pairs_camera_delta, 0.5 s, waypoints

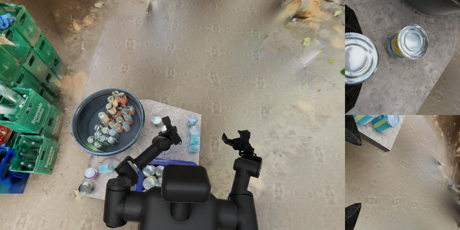R 390 108 1258, -16 -49 86, 98 -16 10, 95. L -46 111 1374, -23 -9 97, 90 -39 18, 71. Camera 1378, 2 -39 -92

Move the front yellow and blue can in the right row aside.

L: position x=+32 y=+3 z=+12 rotation rx=-0.3 ry=+1.3 rz=+2.8 grip=-11
